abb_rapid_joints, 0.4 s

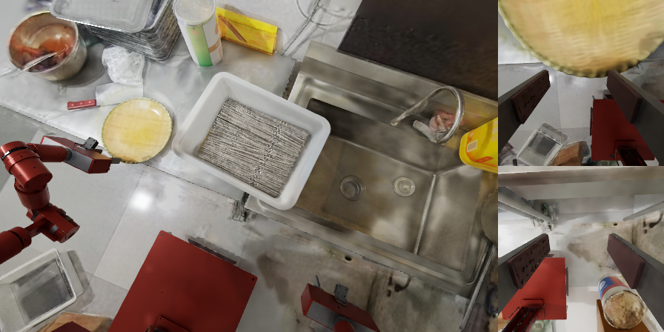R joints 149 -57 -103 -106 51 136 28, 437 -404 89, 28 0 -96, 0 -100 0, 63. L joints -123 -88 108 -116 -10 132 -24, 504 387 61, 25 0 -97, 1 -100 1, 64. Torso joints 573. Base. Head 0 40. Camera 500 -129 871, 20 9 -97, 42 -91 0
T_ROB_R: MoveAbsJ [149.4,-56.8,-103.1,-105.6,51.3,136.2,28.1], vmax, fine, tool0;
T_ROB_R: g_MoveTo 63.2;
T_ROB_L: MoveAbsJ [-122.7,-88.1,108.0,-115.6,-10.0,131.8,-24.1], vmax, fine, tool0;
T_ROB_L: g_MoveTo 64.3;
Set_torso [573.5];
Set_base [0.0,0.0,0.0];
Set_head [0.0,40.1];

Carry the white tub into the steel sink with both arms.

T_ROB_R: MoveAbsJ [155.3,-60.8,-104.8,-106.0,45.9,130.9,30.4], vmax, fine, tool0;
T_ROB_R: g_MoveTo 64.3;
T_ROB_L: MoveAbsJ [-125.4,-89.7,112.1,-112.8,-6.2,119.1,-24.5], vmax, fine, tool0;
T_ROB_L: g_MoveTo 64.2;
